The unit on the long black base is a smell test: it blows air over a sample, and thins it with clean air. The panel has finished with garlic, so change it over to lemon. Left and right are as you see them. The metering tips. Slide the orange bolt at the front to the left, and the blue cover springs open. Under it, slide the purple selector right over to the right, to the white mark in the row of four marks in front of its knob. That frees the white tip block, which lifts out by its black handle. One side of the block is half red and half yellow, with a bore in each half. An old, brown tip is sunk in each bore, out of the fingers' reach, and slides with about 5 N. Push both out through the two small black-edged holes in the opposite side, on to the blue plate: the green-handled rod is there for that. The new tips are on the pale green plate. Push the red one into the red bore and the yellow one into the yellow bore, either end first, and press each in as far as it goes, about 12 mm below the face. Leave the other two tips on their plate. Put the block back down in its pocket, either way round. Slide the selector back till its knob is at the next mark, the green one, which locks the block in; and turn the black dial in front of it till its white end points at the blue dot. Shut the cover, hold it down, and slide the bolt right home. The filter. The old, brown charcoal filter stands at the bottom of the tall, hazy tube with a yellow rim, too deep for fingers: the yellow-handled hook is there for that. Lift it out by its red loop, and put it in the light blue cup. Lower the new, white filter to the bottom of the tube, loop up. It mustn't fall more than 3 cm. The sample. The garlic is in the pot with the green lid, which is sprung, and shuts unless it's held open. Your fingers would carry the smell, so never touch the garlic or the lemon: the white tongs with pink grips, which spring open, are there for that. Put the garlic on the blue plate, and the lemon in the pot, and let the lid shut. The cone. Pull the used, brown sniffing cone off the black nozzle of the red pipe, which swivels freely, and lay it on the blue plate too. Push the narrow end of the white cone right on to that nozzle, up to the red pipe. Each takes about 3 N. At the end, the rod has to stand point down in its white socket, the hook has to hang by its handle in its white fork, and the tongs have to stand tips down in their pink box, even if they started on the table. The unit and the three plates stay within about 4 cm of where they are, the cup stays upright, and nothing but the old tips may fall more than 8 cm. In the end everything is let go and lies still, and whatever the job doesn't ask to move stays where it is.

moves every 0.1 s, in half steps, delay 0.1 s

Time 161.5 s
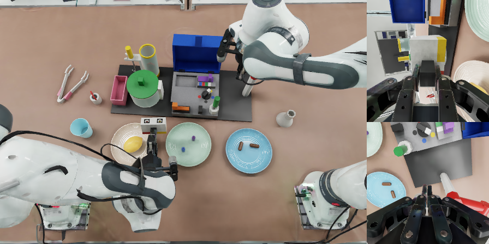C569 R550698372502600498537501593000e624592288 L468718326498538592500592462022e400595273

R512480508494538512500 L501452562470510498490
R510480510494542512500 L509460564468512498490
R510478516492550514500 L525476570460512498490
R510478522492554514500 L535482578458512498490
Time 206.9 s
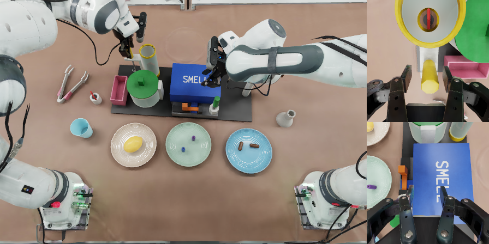C569 R516712378448585504508500600047e618597301 L437717414500600499493499400049e389604315

R494490504500498506500
R494490504500498506500
R494490506
R496492504
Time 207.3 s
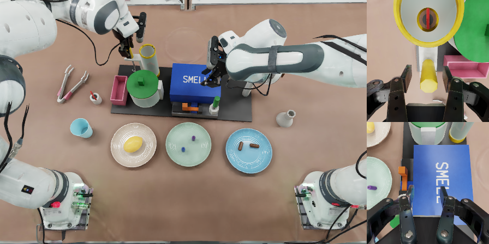C569 R515711378446584504507500600047e618597302 L437717414500600499493499400049e389603315

R498496502
hold
hold
hold
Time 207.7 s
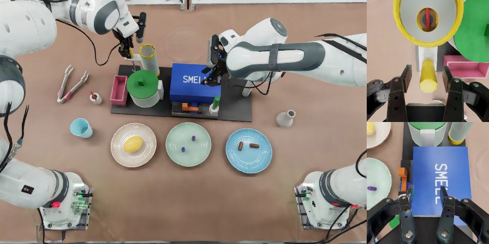C569 R515711378446584504507500600047e618597302 L437717413500600499493499400049e389603314

L500500500502500500460
L500500500500500500460
L500502500500500500460
L500500500500500500465
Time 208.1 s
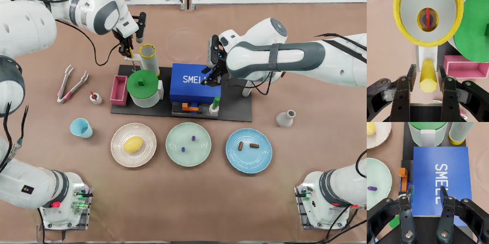C569 R515711378446584504507500600047e618597302 L437717413500600500493500400022e389603314

L500500500500500500478
L500500500500500500478
L500500500500500500478
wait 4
L496478500
L490456500
L472456500
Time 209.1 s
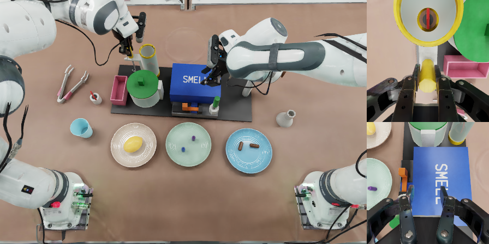C569 R515711378446584504507500600047e618597302 L437715414501600500493500400022e388602313

L456462500
L442478501
L434490501
L434486501
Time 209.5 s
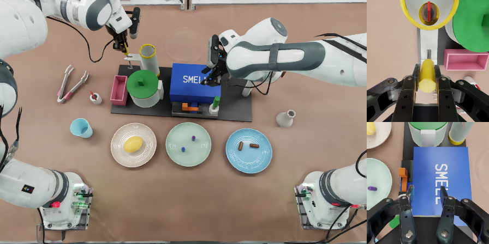C569 R515711378446584504507500600047e618597302 L430711415501600501493501400022e386601311

L438476499
L460434500
L482396498500500502490
L500364498
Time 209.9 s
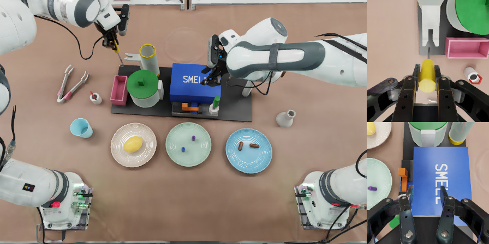C569 R515711378446584504507500600047e618597302 L422703415501600501493501400022e383598307

L510346504502500502490
L518342508
L524348512502500502490
L544362512
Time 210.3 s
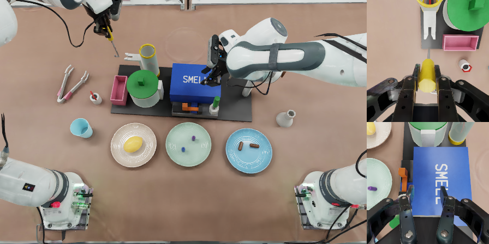C569 R515711378446584504507500600047e618597302 L423683415501600504493504400022e382596302

L562374515
L578410513
L588440515498494504490
L594476519498494504490
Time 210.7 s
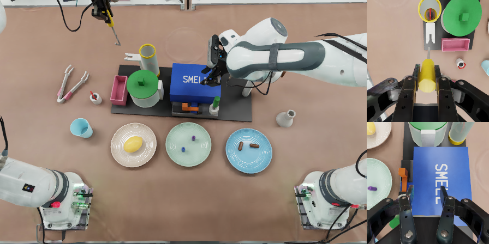C569 R515711378446584504507500600047e618597302 L434665413503600505490505401022e384596301

L596500523498494504490
L596510525496492506490
L590510525496492506490
L564506527498492508490
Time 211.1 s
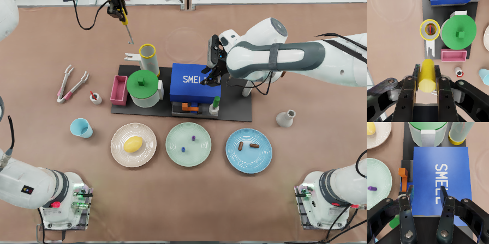C569 R515711378446584504507500600047e618597302 L446665412504600504490505401022e387598304

L554506528500492508490
L544506526500492510490
L540506524500492510490
L536506522500492510490
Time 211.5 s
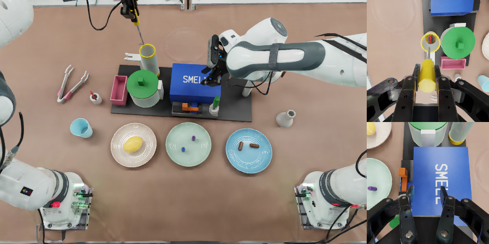C569 R515711378446584504507500600047e618597302 L455666413505600504490504401021e390600308

L526512524500494510490
L516516524500494510490
L508520526500492510490
L506522524502492510490
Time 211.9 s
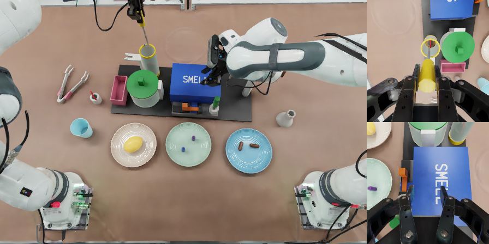C569 R515711378446584504507500600047e618597302 L458668413504600503490503401021e392601309

L506522524502492508490
L508522524504492508490
L508518524504492508490
L508516524504492508490
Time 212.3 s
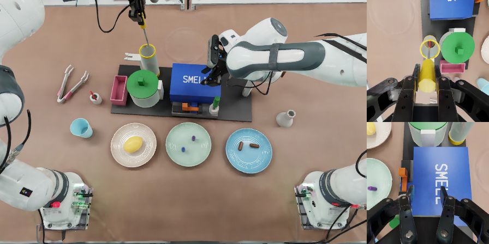C569 R515711378446584504507500600047e618597302 L459670413504600502490502400021e392602310

L504512524504494508490
L504510524504494508490
L502508524504494508490
L502508526504494508490
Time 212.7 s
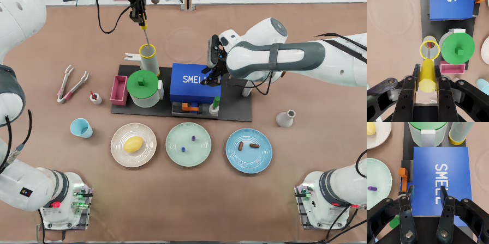C569 R515711378446584504507500600047e618597302 L459670413504600502490502400021e393602311

L502508526504494508490
L502508526504494508490
L502506526504494508490
L502506524504494508490
L506504522504494506490
L506502520504494504490
L504498520504494504490
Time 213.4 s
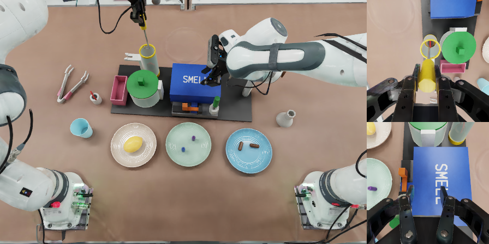C569 R515711378446584504507500600047e618597302 L459672413502600502491502400021e393602311

L504498520504494504490
L504498520504496504490
L504498520504496504490
L504498520504496504490
L504498520504496504490
L504498520504496504490
L504498520504496504490
L506498518
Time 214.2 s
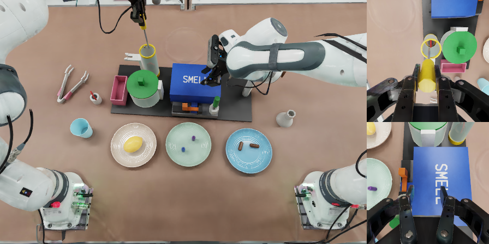C569 R515711378446584504507500600047e618597302 L459671414501600504492504400021e393603312

L506500512
L502502506
L500500502
hold
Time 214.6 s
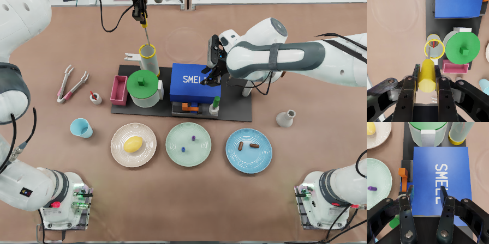C569 R515711378446584504507500600047e618597302 L460672416501600504493504400021e394604313

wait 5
L496512496
L496522496496500502490
L496536498
L496548496
L496558498
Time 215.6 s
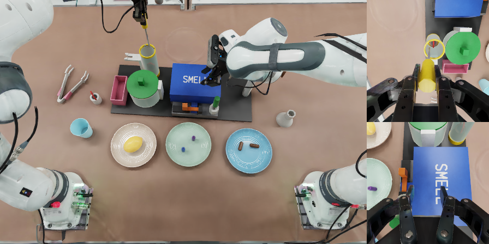C569 R515711378446584504507500600047e618597302 L459675416500600503493503400021e394605314

L496566498
L496572496
L494574494
L492572494
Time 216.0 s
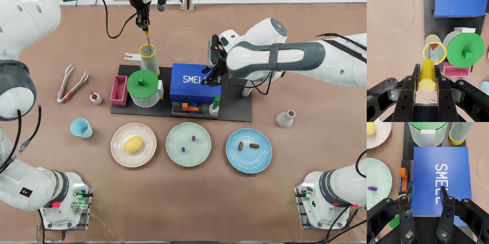C569 R515711378446584504507500600047e618597302 L460685416499600502493502400021e395606316

L490570494
L488560494
L488552494
L486544494
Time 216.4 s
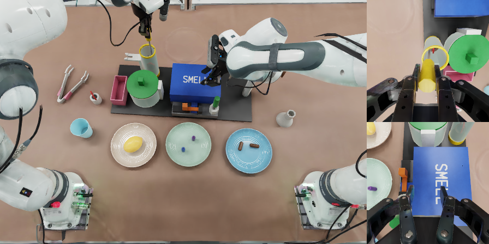C569 R515711378446584504507500600047e618597302 L461693416499600501493501400021e396607316

L486538496
L486536496
L486536498
L486528498
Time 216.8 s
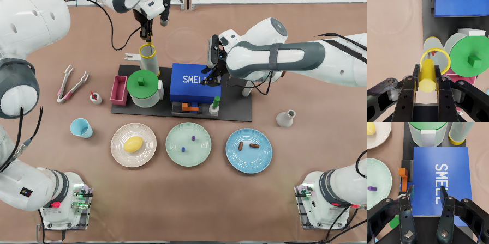C569 R515711378446584504507500600047e618597302 L461698416499600502492501400021e396607317

L486526498
L486524498
L486524498
L484526496
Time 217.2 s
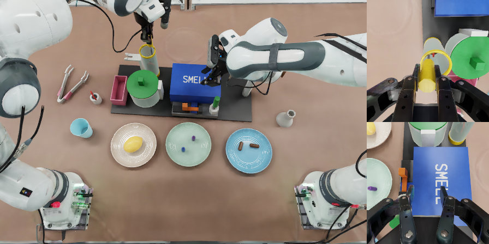C569 R515711378446584504507500600047e618597302 L461700416499600502492501400021e396607318

L484528496
L484528496
L486522498
L486514498
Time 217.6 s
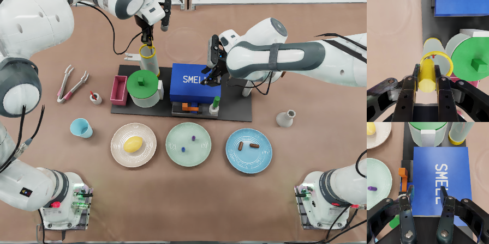C569 R515711378446584504507500600047e618597302 L461704416499600501492501400021e396608318

L486508498
L486506498
L486506498
L486506498
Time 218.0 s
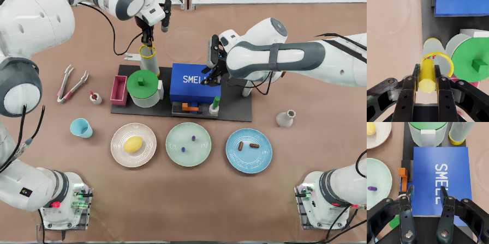C569 R515711378446584504507500600047e618597302 L461704416499600502492502400021e396608318

L484504496
L486504496
L490502496
L494500496
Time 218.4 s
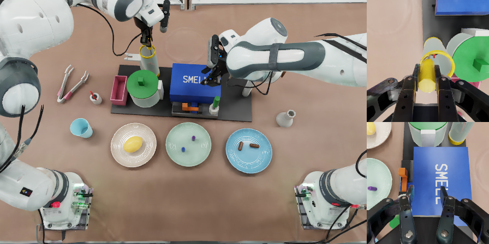C569 R515711378446584504507500600047e618597302 L460705416500600502493502400021e396608318

L494498496
L496494496
L496494496
L496492496
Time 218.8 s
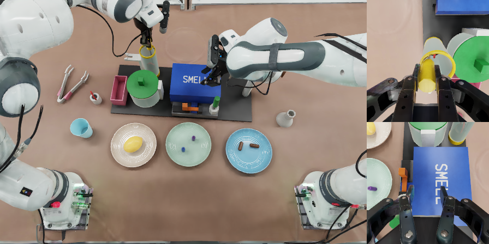C569 R515711378446584504507500600047e618597302 L459705416500600503493503400021e396607318

L496492496
L496492494
L496492494
L496492496
L496492496
L496492496
L496492496
L496492494
L496492494
L496492494
L496494494
L496496496
L498496494498486500490
L498498494498474500490
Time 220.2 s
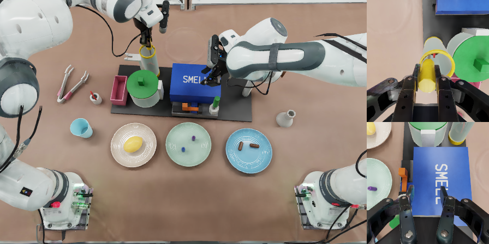C569 R515711378446584504507500600047e618597302 L459705416500600503494503400021e395607317

L500498494498460500490
L502498492498454500490
L504498490498450500490
L506498488498450500490
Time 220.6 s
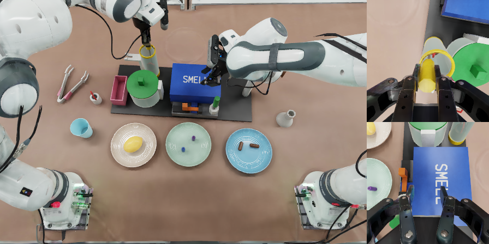C569 R515711378446584504507500600047e618597302 L458705416499600503520503402021e396607317

L508498488498450500490
L508498486498448500490
L508498486498448498490
L506496486496448498490
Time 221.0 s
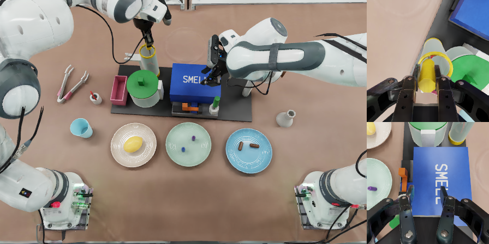C569 R515711378446584504507500600047e618597302 L459705416498600504545504411021e396607317

L506496486496448498490
L506496484496448498490
L506496482496448498490
L508498482494448496490
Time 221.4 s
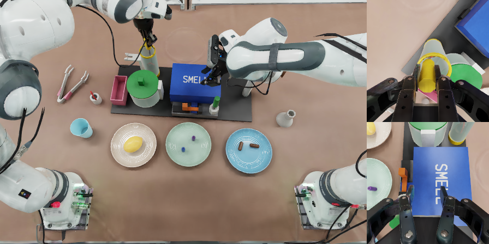C569 R515711378446584504507500600047e618597302 L458705416497600504567505426021e397607316

L506498480494448496490
L504496480494448496490
L504496480494448496490
L504496478494448496490
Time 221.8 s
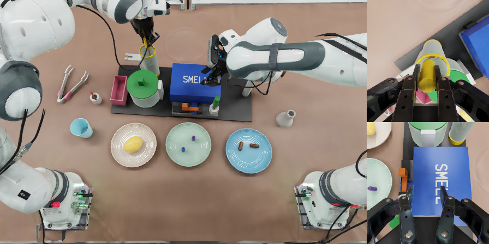C569 R515711378446584504507500600047e618597302 L458705416496600504584505446021e397606315

L504496478494448496490
L504496478494446496490
L504496478494446496490
L506496478492448496490
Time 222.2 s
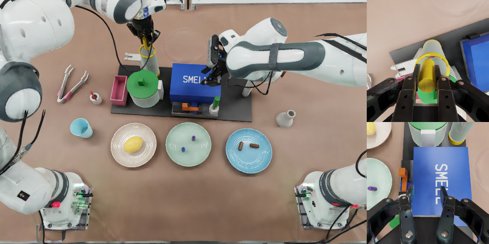C569 R515711378446584504507500600047e618597302 L457705415496600504596505471021e397606315

L506496478492452496490
L506496478492456496490
L508496480494470496490
L510496480494482496490
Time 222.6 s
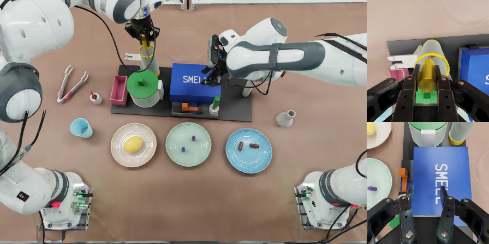C569 R515711378446584504507500600047e618597302 L456705415496600503599504491021e398606314

L510496480492492496490
L512498480492496496490
L512498482492496496490
L512498482494498498490
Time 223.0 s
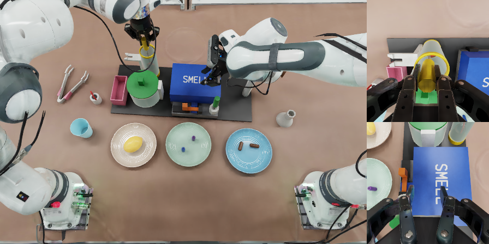C569 R515711378446584504507500600047e618597302 L456705415496600503600504492021e398606314

L512498482494498498490
L512498482494498498490
L510498482494498498490
L510498484494498498490
L508498484494498498490
L510498484494498498490
L510498484494498498490
L510498482494498498490
L510496482494498498490
L510496484494500498490
L510496484494500498490
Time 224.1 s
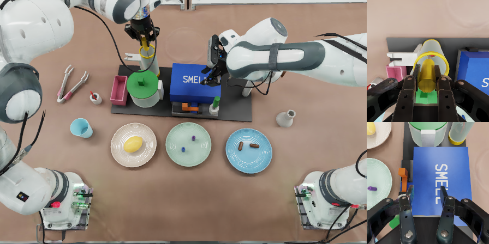C569 R515711378446584504507500600047e618597302 L456705415496600502600504493021e398606314

L510496484494500498490
L510496484494500498490
L510498484494500498490
L510498486494500496490
L506498490
L504498494
L502498494
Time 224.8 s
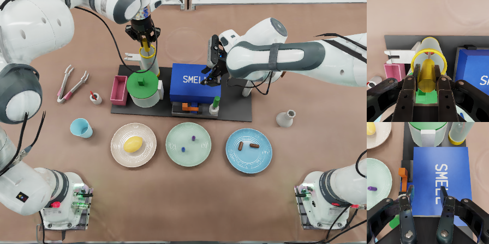C569 R515711378446584504507500600047e618597302 L457704414497600501600503494022e398606314

L502498494
L504498494
L504498494
L504500494
L504500494
L504500494
L504500494
L504500494
L502500496
hold
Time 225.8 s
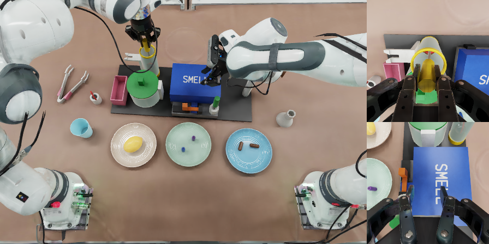C569 R515711378446584504507500600046e618597302 L457704413498600500600502494022e398606314

hold
hold
L500482500
L502468498
